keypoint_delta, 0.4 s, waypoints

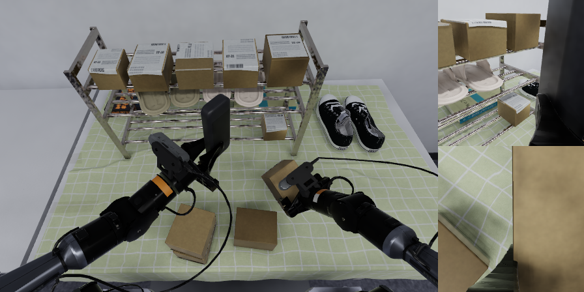R 194 628 281, -22 82 53, 81 -15 56, 80. L -25 413 298, 68 1 73, 73 0 -68, 24. Camera 749, -3 82 58, 100 3 0

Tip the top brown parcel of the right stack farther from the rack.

R512534531499466561510468524 L500500500482500516518500484
